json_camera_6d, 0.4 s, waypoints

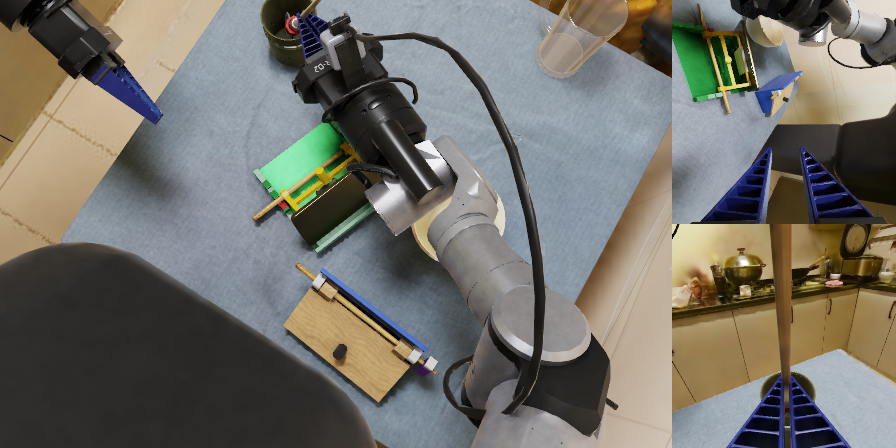R -43 -274 789, -53 -81 25, 85 -52 9, 7. L -212 -130 693, 69 63 34, 18 31 -93, 30. Camera 904, 0 -17 -99
{"right": {"position": [-0.043, -0.274, 0.789], "rotation": [-0.057, -0.260, -0.964, 0.847, -0.523, 0.091], "gripper": 0.007}, "left": {"position": [-0.212, -0.130, 0.693], "rotation": [0.699, -0.707, -0.106, 0.175, 0.313, -0.934], "gripper": 0.030}}

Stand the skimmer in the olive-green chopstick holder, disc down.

{"right": {"position": [-0.041, -0.271, 0.804], "rotation": [-0.059, -0.260, -0.964, 0.849, -0.521, 0.089], "gripper": 0.041}, "left": {"position": [-0.212, -0.130, 0.693], "rotation": [0.699, -0.707, -0.104, 0.176, 0.311, -0.934], "gripper": 0.031}}
